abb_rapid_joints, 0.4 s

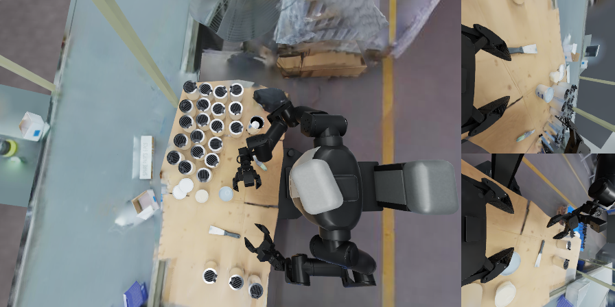R joints -10 -27 38 -133 25 51 80, 280 27 211, -8 67 -74, 99 11 -1, 92. L joints 48 22 22 -132 15 30 -42, 273 246 140, 58 -56 -59, -58 -79 19, 92. Camera 370 -29 1425, 0 -12 -99, -100 2 0
T_ROB_R: MoveAbsJ [-10.0,-27.3,38.0,-133.0,24.8,50.7,79.8], vmax, fine, tool0;
T_ROB_R: g_MoveTo 92.2;
T_ROB_L: MoveAbsJ [48.2,22.2,21.9,-132.1,15.4,30.1,-42.3], vmax, fine, tool0;
T_ROB_L: g_MoveTo 92.2;

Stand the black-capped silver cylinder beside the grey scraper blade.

T_ROB_R: MoveAbsJ [-5.3,-28.1,29.8,-133.3,23.4,50.4,79.3], vmax, fine, tool0;
T_ROB_R: g_MoveTo 92.4;
T_ROB_L: MoveAbsJ [48.2,22.1,21.9,-132.0,15.4,30.1,-42.3], vmax, fine, tool0;
T_ROB_L: g_MoveTo 92.4;
